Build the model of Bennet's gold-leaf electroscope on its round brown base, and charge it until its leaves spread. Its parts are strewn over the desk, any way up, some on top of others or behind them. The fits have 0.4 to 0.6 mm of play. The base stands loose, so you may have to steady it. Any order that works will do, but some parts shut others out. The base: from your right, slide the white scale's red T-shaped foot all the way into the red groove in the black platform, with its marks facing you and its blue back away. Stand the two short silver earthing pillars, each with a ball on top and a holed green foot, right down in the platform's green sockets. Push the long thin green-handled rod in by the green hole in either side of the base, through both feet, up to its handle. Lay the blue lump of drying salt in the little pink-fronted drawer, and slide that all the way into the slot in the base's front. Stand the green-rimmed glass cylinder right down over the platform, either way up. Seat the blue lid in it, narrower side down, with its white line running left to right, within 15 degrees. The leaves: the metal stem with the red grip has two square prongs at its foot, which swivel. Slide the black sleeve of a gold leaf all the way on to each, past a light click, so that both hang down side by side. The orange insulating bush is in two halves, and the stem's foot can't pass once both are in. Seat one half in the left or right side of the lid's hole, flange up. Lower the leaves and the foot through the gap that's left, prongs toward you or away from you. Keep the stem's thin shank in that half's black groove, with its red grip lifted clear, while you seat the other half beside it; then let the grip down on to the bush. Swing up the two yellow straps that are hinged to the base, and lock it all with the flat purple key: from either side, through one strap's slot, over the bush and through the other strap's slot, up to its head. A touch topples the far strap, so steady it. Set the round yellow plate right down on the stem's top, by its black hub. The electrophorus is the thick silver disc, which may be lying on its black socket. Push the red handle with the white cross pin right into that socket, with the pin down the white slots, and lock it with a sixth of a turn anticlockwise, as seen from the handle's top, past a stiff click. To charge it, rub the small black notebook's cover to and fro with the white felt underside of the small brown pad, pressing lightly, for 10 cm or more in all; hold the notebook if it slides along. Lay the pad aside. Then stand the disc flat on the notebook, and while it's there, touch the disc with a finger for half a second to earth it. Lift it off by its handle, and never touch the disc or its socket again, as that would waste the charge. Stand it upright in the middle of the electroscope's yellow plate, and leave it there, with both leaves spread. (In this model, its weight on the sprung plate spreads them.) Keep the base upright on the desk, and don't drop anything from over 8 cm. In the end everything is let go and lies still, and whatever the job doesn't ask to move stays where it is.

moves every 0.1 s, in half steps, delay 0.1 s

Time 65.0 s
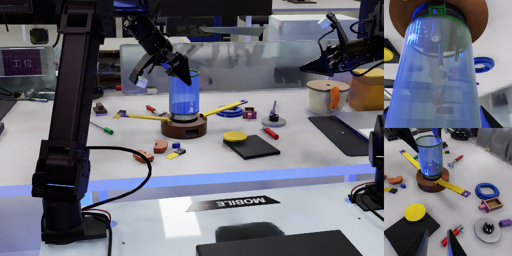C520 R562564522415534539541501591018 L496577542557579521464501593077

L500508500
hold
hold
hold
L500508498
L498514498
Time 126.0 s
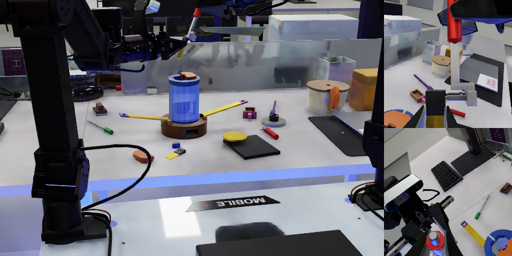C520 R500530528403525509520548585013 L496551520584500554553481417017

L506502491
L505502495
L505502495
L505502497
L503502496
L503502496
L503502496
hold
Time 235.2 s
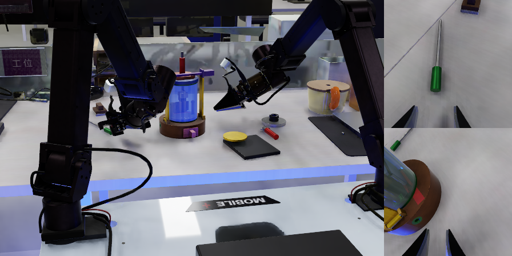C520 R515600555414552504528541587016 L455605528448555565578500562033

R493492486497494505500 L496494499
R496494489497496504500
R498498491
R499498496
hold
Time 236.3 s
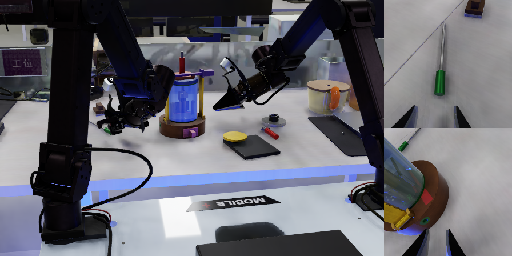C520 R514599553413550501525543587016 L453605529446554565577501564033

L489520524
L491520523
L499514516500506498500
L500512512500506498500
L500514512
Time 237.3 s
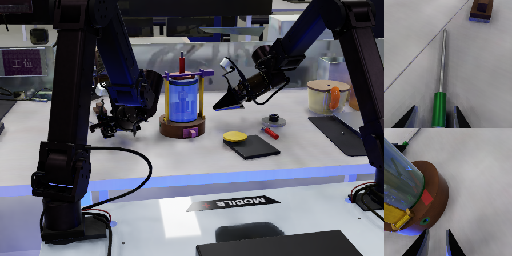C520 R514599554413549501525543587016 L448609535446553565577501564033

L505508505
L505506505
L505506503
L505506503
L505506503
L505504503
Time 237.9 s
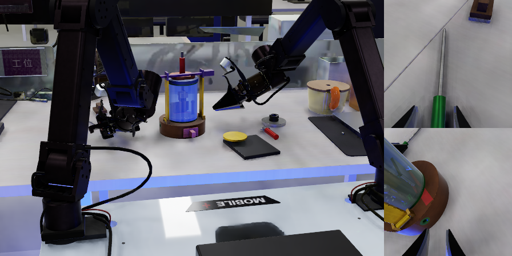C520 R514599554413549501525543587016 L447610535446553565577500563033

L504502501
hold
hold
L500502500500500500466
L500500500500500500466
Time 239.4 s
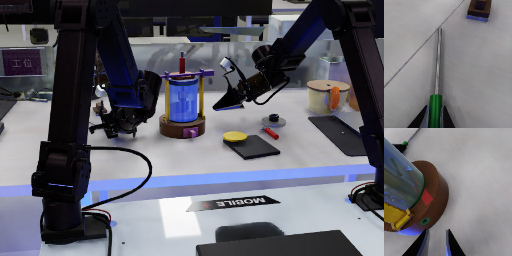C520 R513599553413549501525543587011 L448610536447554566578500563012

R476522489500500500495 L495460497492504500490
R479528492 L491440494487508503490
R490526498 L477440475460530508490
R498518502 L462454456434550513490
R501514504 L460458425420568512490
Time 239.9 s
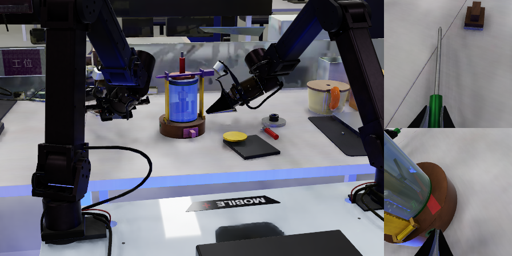C520 R509601551412548499523542588000 L445600533453562563584511553012

R503514505 L469460400415578507490
R504514503 L483456380425582497490
R504514503 L496454371433582488490
R504510503 L510472398449578479490
R502506502 L520490431460576474490
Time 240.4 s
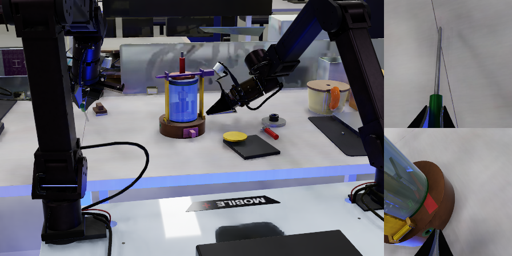C520 R509602551413549500524542587000 L438587510484591539597521488012

L524508472475584460490
L524512501488594447490
L532532531510592439490
L545546550530584435490
L550564567551572431490
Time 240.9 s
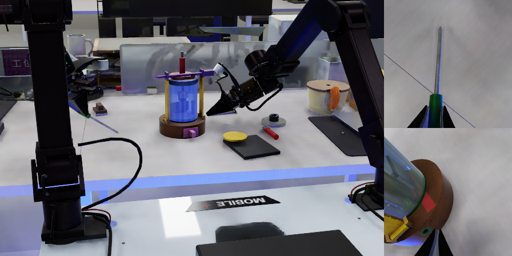C520 R509602552413549500524542587000 L440591508537590522572488431011

L548570577567562430490
L546554564565544442490
L545534550557530452490
L538504532537516471490
L533494519517508485490
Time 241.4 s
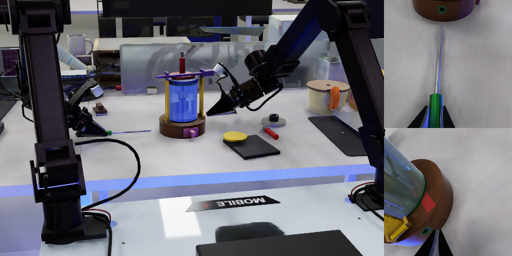C520 R509602552413549500524542587000 L448608521578554530537498407011

L523486509506502493490
L514488501502500492490
L507488497500500492490
L506486499500500492490
L506486499500500492490
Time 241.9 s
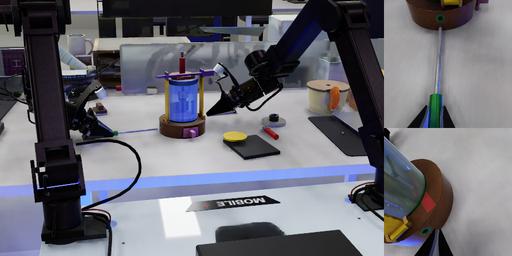C520 R509602552413549500524542587000 L451608523580551531534502406011

L507488497500500492490
L504490499
L502494498
L502496500
hold
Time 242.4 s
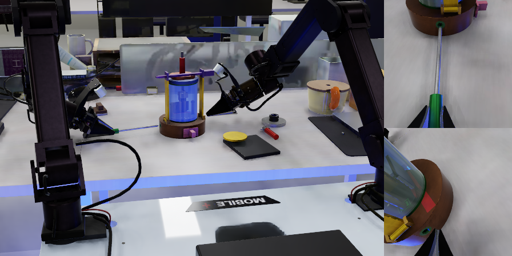C520 R509602552413549500524542587000 L452607523582549530534501406012

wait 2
R495500497 L500498500500498502490
R489502494
R485502493 L502500500
R486502491 L502504498497498504490
R493504493
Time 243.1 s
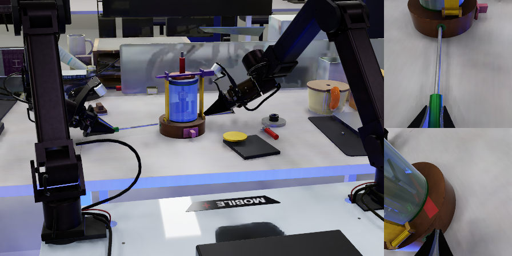C520 R507602551413549501524542587000 L452606523582549531535501406012

R497504495
hold
hold
hold
hold
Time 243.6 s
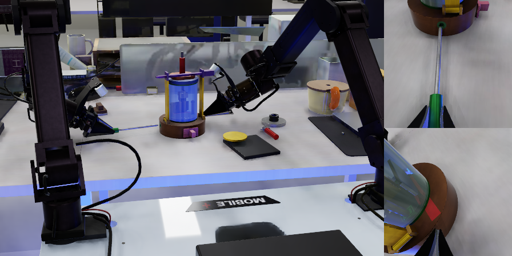C520 R506602551413549501525542587000 L451606523581550532536500407012

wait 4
L504500501
L508500502
L508500502
hold
hold
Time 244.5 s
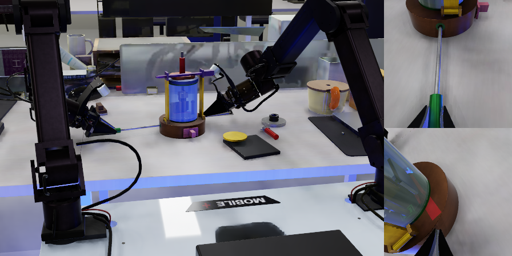C520 R506603550413549500525542587000 L453606523581550531536500407012

L502500502
hold
L504500503
L507500504
L513500505
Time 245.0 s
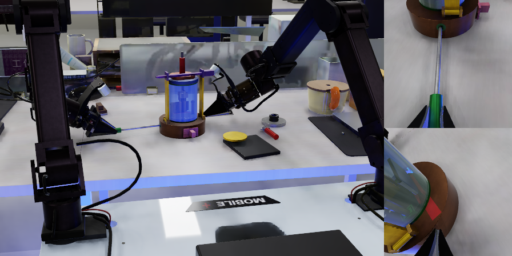C520 R506603550413549500525542587000 L453607523581550532536500407012

L515498505
L515498507502502500490
L513500507
L513500507
L515500505
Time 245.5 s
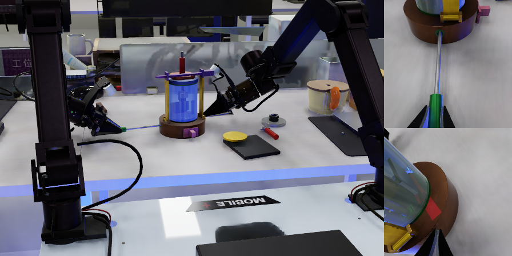C520 R506603550413549500525542587000 L456606525581550531535501406012

L513500505
L513500505
L515500505
L513500505
L513500505
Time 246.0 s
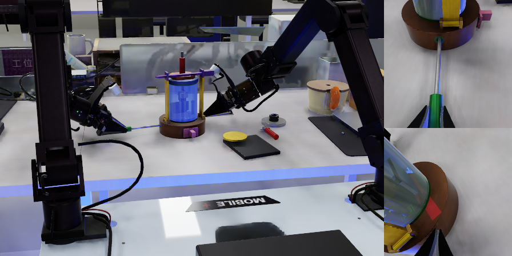C520 R506603550413549500525542587000 L459606526581550531535501406012

L515500505
L511500504
L511500504
L513500505
L513500505
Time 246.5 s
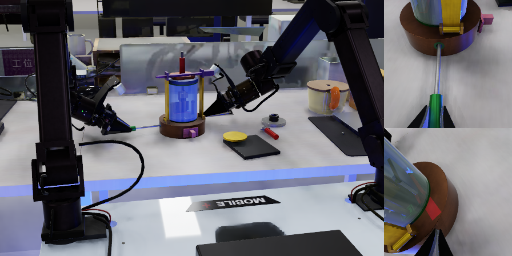C520 R506603550413549500525542587000 L462606527581550531535501406012

L515500507
L515500505
L513500505
L513500505
L515500507
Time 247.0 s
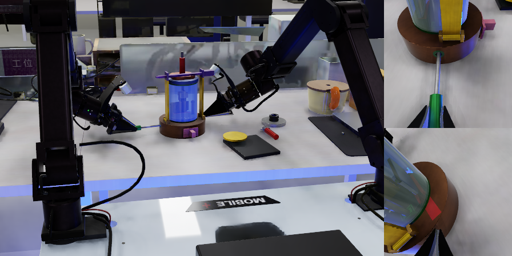C520 R506603550413549500525542587000 L465606528581550531535501406012

L515500507
L513500505
L515500507
L513500507
L515500507
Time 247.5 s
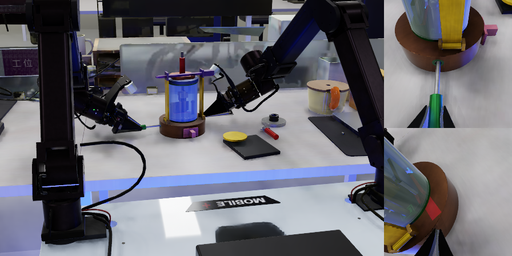C520 R506603550413549500525542587000 L468606529581551531535501406012

L515500507
L513500507
L513500505
L517500508
L519500508
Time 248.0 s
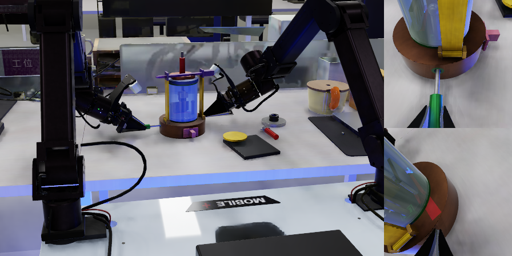C520 R506603550413549500525542587000 L471606530580551531536501407012

L517500508
L519500508
L519500508
L518500510
L518500510
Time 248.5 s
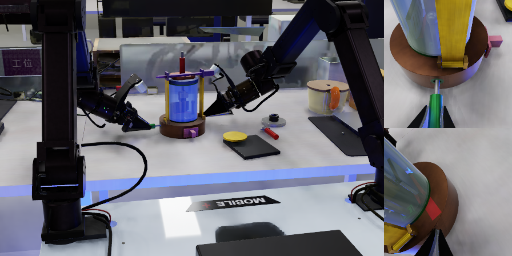C520 R506603550413549500525542587000 L474606531580551531536501407012

L519500508
L517500508
L517498508
L518500510
L513500507
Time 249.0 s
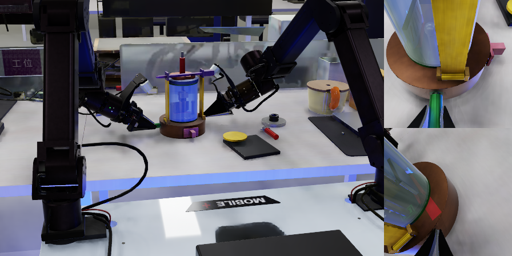C520 R506603550413549500525542587000 L477606532580551531536501407012

L509498506
L507500504
L507500504
L507500506
L507500506
L500500500500500500490
L500500500
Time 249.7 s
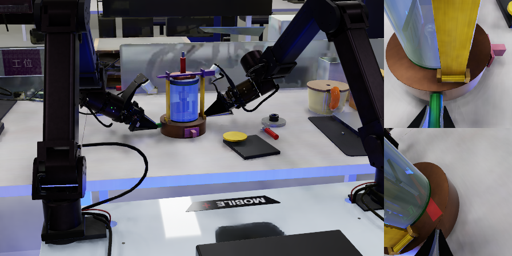C520 R506603550413549501525542587000 L477606533580551531536501407012

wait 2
L500500500500500500514
L500500500500500500514
L500500500500500500511
L494502501
L494502499
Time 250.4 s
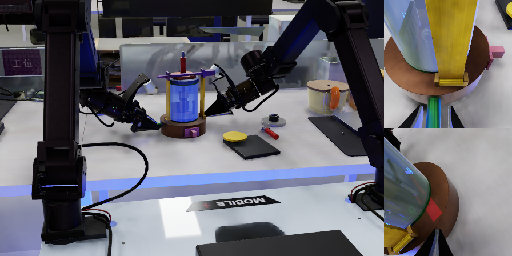C520 R506603550413550501525542587000 L478606533580551531535501406024

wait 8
R511494504500498502540 L487498495
R523490509500498502540 L473496491
R537480497501500496540 L453476482
R545472489506504491540 L444456474502500498500
R552466457513508478536 L446430477505492495500
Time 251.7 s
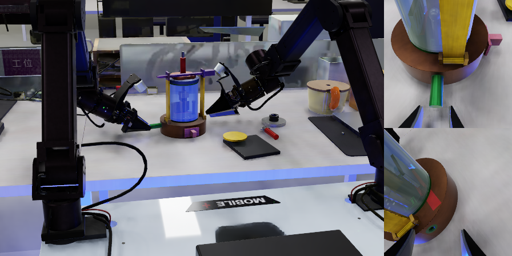C520 R510601550413550500524543587051 L471605530580552531537499407024

R557470432517512467521 L453418478506486493500
R548484404521516457506 L457398473509478487500
R537498389524518454500 L454386466509470486500
R541510396525520456500 L451378457509466484500
R550512412526522460500 L455378452512466482500
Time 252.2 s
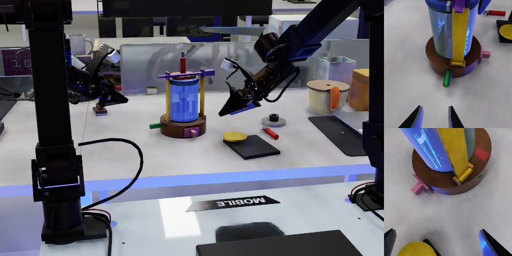C520 R520595527429570514539522589079 L458583523575545548553503415024

R554514437524522470500 L464394446510470482500
R550512453523520476500 L473406443510474482500
R532508482515516485500 L478410428512472480500
R515500505509510494500 L481408414516468481500
R508500512505506497500 L489424424514474482500
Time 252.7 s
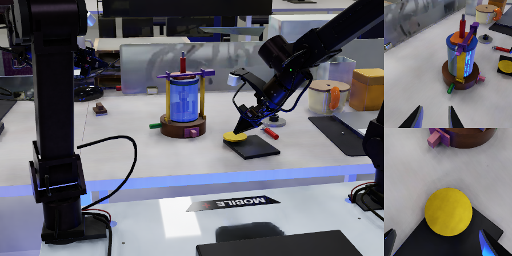C520 R528598512445578531550501587079 L451559508564530570573502432024

R506500511504506499500 L495444442511482486500
R506498511504504499500 L498476471504490491500
R506498511502504498500 L500488492503496495500
R504498509
R501498504 L498496502
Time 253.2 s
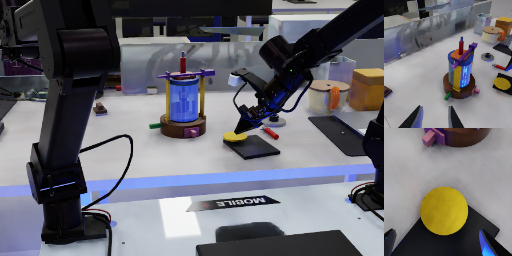C520 R529598513446578532551500586079 L450551498558521579581500441024

L498496502
hold
hold
hold
hold
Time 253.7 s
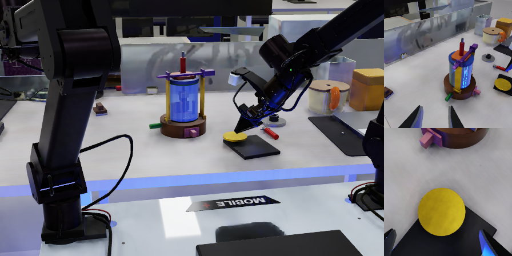C520 R529598514446578533552499586079 L450550499558520579581500441024

R495510503
R490518508500502498500
R485522513
R483520515
R483516515
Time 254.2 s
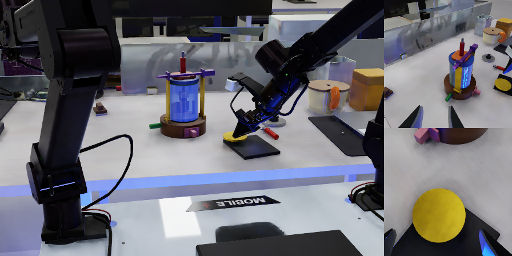C520 R528602515448579533552499585079 L450550499558520579581500441024

R486508509
R488506508
R488506508
R488510508
R489508506
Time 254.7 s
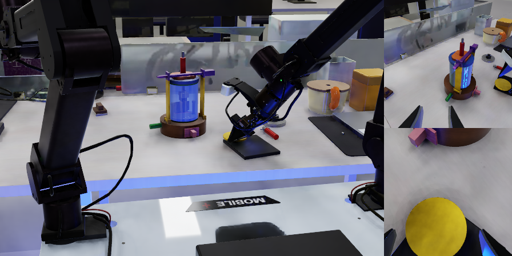C520 R526605517448579533552499585079 L450550499558520579581500441024

R491508506
R491506506
R493504507
R493500503
R496498501
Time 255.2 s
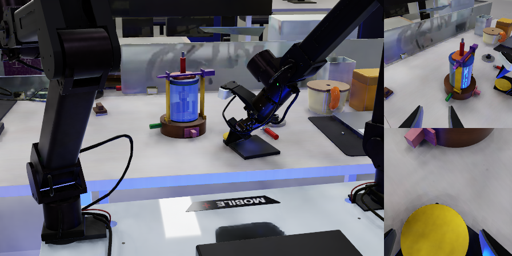C520 R524607518448579533552499585079 L450550499558520579581500441024

R498498502
R498498502
R498498502
hold
R500500500502500500460
R500500500502500500460
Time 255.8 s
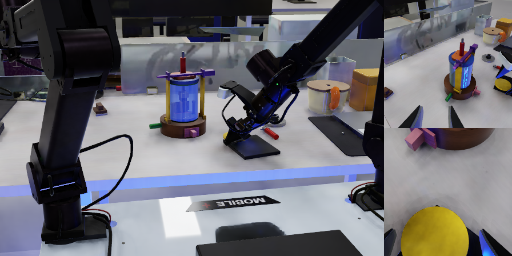C520 R524607518448578534553499585073 L450550499558520579581500441024

R500500500500500500460
R500500498500500500460
R500500498500500500460
R502500498500500500460
hold
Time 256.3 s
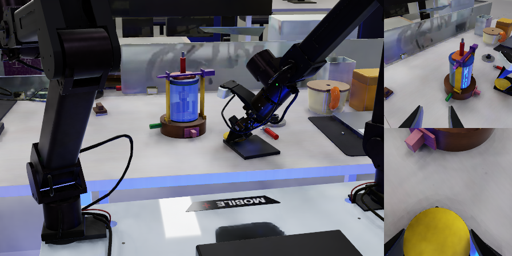C520 R524606518448578534553498585058 L450550499558520579581500441024

hold
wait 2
R500492500
R500484500
R493454505
R487428512
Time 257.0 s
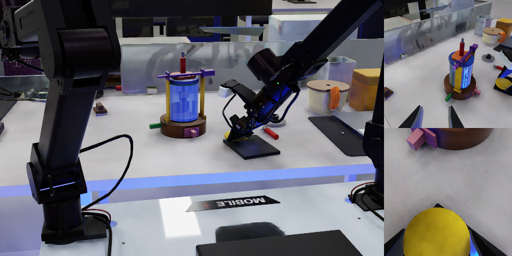C520 R524605518448578534553498585058 L450550499558520579581500441024

R468406528500502500490
R453400539
R446392544498506498490
R449394541496506497490
R447386538496508497490
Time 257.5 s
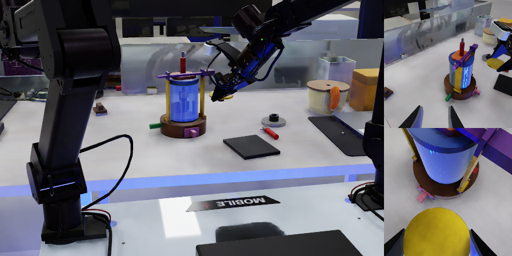C520 R514580527447577536554498584058 L450550499558520579581500441024

R445380540496508497490
R445402542497508495490
R447430542495510495490
R454456538495510495490
R456460534496508497490
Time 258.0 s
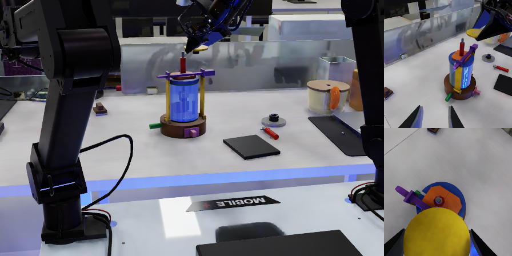C520 R499556538450577538559498581058 L450550499558520579581500441024

R469478524498506498490
R478500516498506498490
R491518506
R497520504
R497510504
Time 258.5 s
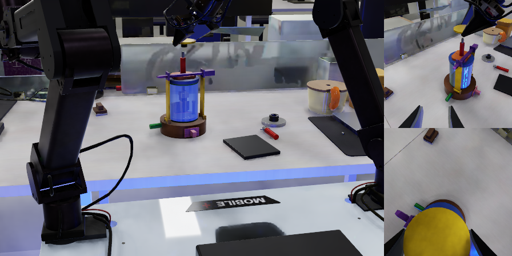C520 R493555543453579539562499578058 L450550499558520579581500441024

R497492504
R500486502
R500488502
R500488502
R500490502
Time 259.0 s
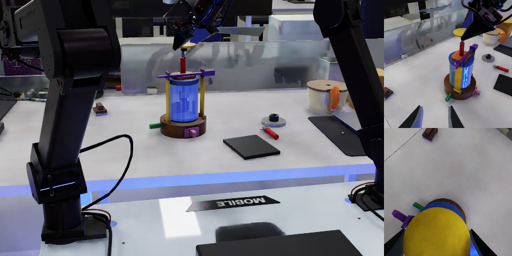C520 R493556543453579539562499578058 L450550499558520579581500441024

R500492502
R498496502
R500498500
hold
hold
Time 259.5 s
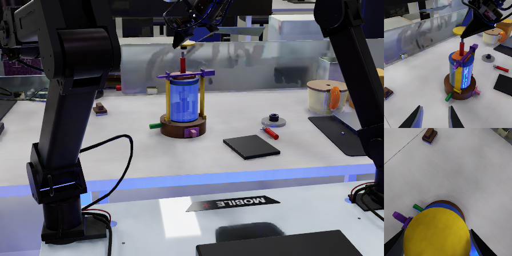C520 R493555543452578540563499578058 L450550499558520579581500441024

hold
hold
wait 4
R496502499
R494506501
R494504501
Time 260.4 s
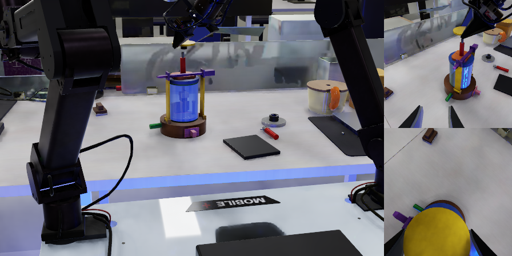C520 R493555543452578540562499578058 L450550499558520579581500441024

R496506501
R498506502
R498506502
R500506502
R500506502
R500506502
R500504502
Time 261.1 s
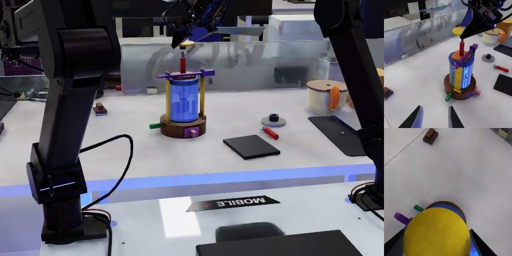C520 R492555543452578540562499578058 L450550499558520579581500441024

hold
hold
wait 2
R500502500498500500490
R500504500
R500506498
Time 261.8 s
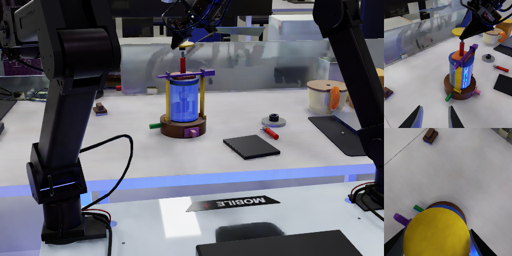C520 R492556543452578540562499578058 L450550499558520579581500441024

R501504496
R500506498
R500506498
R500506498
R500504498
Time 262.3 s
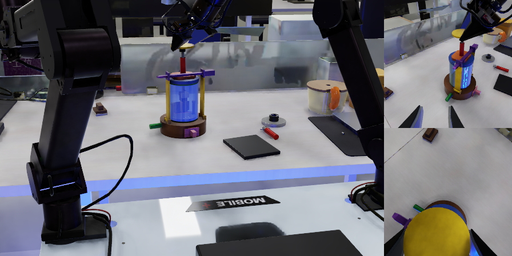C520 R492557543453579539562499578058 L450550499558520579581500441024

R500506498
R498508498
R498506498
R498504498
R500506498
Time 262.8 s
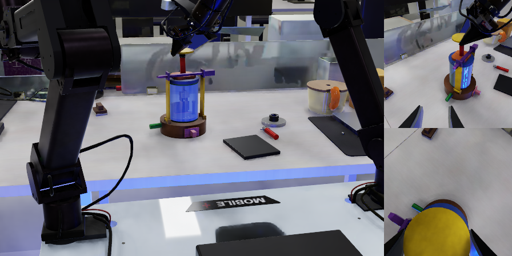C520 R492560543453579539562499578058 L450550499558520579581500441024

R500508498
R500506498
R500504498
R500500500500500500490
hold
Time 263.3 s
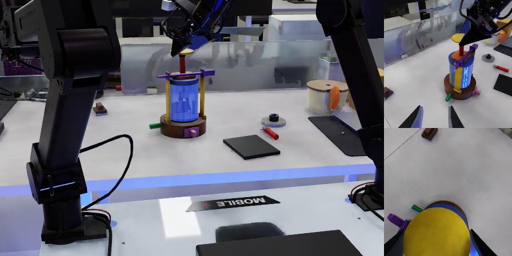C520 R492560543452578540563499578058 L450550499558520579581500441024

hold
hold
R500500500500500500514
R500500500500500500514
R500500500500500500512
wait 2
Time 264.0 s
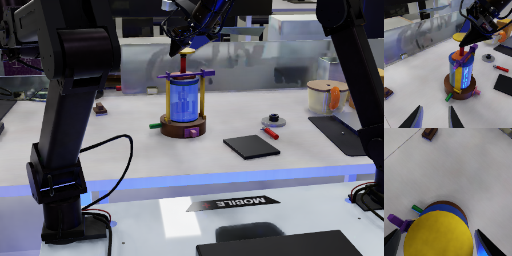C520 R492560543452578540563499578070 L450550499558520579581500441024

hold
hold
hold
hold
hold
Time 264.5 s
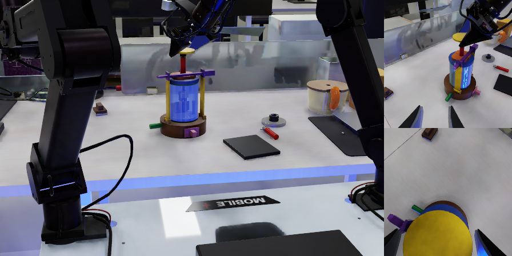C520 R492560543452578540563499578070 L450550499558520579581500441024

hold
hold
hold
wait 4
R509486494500500500517 L514498509505508503540
R519470486500500500517 L529494518513516507540
